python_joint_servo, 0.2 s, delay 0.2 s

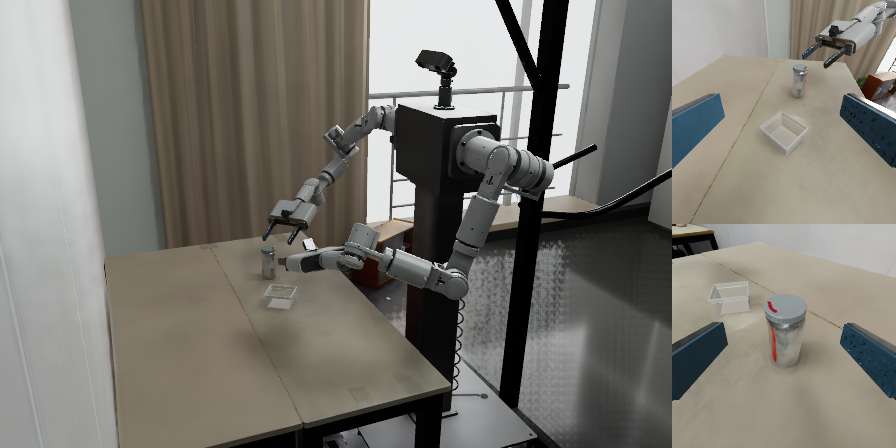R joints -83 28 48 -100 141 14 -94, 461 -324 125, 63 66 -41, 72 -69 -1, 94. L joints -111 -89 116 -91 -66 62 55, 498 51 208, 19 -93 -31, -98 -20 0, 94. Camera 946 1615 908, -32 -88 -34, -94 34 0
right.servo_j([-1.455, 0.489, 0.838, -1.747, 2.459, 0.252, -1.639])
right.gripper.move(0.094)
left.servo_j([-1.944, -1.556, 2.019, -1.588, -1.157, 1.090, 0.961])
left.gripper.move(0.094)

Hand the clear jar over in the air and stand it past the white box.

finish()
